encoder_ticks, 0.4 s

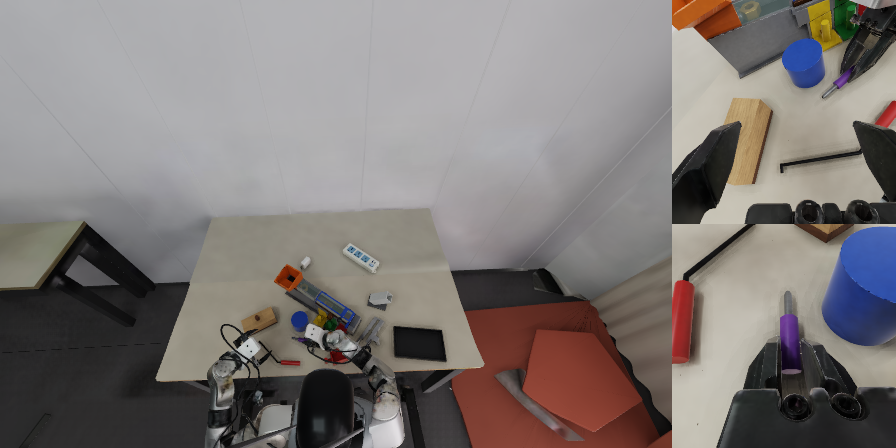R joints -46 -10 48 16 20 32 30, 276 121 11, 15 80 -58, 98 -20 -2, 14. L joints 21 51 43 -29 -18 28 -65, 232 250 132, 69 -44 -57, -69 -64 -34, 82. Camera -47 -39 1093, 65 4 -76, 3 -100 -3
1526,1936,2591,2233,2280,2407,2385,14,2283,2634,2537,1721,1844,2370,1311,82

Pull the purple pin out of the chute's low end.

1529,1941,2595,2233,2276,2398,2385,28,2283,2634,2537,1721,1844,2370,1311,82
